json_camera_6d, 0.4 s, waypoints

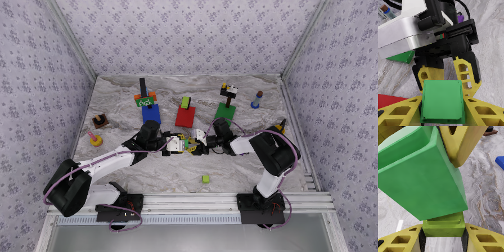R -3 94 966, -93 20 32, -2 -87 50, 31. L -24 76 910, 84 2 55, 3 100 -9, 31. Camera 957, -1 -50 -86
{"right": {"position": [-0.003, 0.094, 0.966], "rotation": [-0.375, -0.456, -0.807, -0.021, -0.866, 0.499], "gripper": 0.031}, "left": {"position": [-0.024, 0.076, 0.910], "rotation": [0.545, -0.095, -0.833, 0.033, 0.995, -0.092], "gripper": 0.031}}

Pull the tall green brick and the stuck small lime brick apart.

{"right": {"position": [-0.002, 0.096, 0.967], "rotation": [-0.381, -0.463, -0.800, -0.018, -0.862, 0.507], "gripper": 0.020}, "left": {"position": [-0.053, 0.056, 0.895], "rotation": [0.534, -0.201, -0.821, 0.031, 0.975, -0.218], "gripper": 0.020}}
